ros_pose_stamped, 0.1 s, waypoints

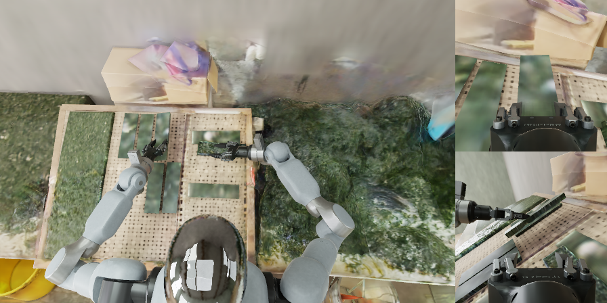R 614 45 228, 22 93 -29, 93 -29 -22, 63. L 667 291 215, 93 -15 -34, -7 -97 24, 53. Camera -104 -26 1269, 57 0 -82, 4 -100 2
right_pose: {position: {x: 0.6138, y: 0.0451, z: 0.2281}, orientation: {x: -0.683, y: -0.423, z: -0.419, w: 0.422}}
right_gripper: {position: 0.0627}
left_pose: {position: {x: 0.6670, y: 0.2912, z: 0.2147}, orientation: {x: 0.819, y: 0.042, z: 0.560, w: 0.120}}
left_gripper: {position: 0.0531}

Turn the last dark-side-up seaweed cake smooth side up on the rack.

right_pose: {position: {x: 0.6360, y: 0.0336, z: 0.2208}, orientation: {x: -0.653, y: -0.550, z: -0.414, w: 0.315}}
right_gripper: {position: 0.0629}
left_pose: {position: {x: 0.6874, y: 0.3060, z: 0.2049}, orientation: {x: 0.830, y: 0.011, z: 0.557, w: 0.033}}
left_gripper: {position: 0.0365}
